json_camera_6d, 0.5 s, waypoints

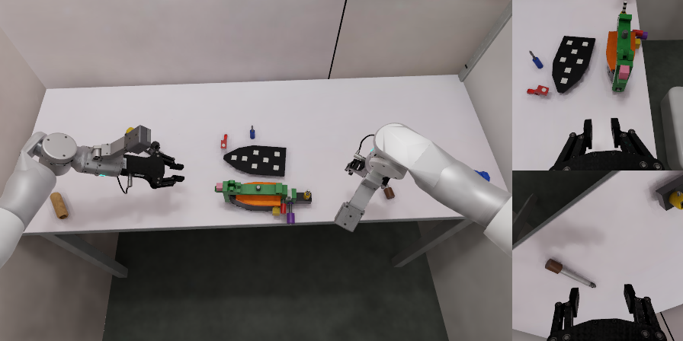R 259 16 832, 10 19 98, -88 -45 17, 56. L -187 6 844, 81 14 56, 14 89 -43, 24. Camera 867, -1 -47 -88
{"right": {"position": [0.259, 0.016, 0.832], "rotation": [-0.472, 0.873, -0.120, -0.876, -0.450, 0.175], "gripper": 0.056}, "left": {"position": [-0.187, 0.006, 0.844], "rotation": [0.562, -0.429, -0.707, 0.143, 0.892, -0.428], "gripper": 0.024}}

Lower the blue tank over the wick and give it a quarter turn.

{"right": {"position": [0.448, 0.006, 0.878], "rotation": [-0.832, 0.539, 0.130, -0.445, -0.790, 0.422], "gripper": 0.056}, "left": {"position": [-0.187, 0.006, 0.844], "rotation": [0.562, -0.429, -0.708, 0.142, 0.893, -0.428], "gripper": 0.024}}
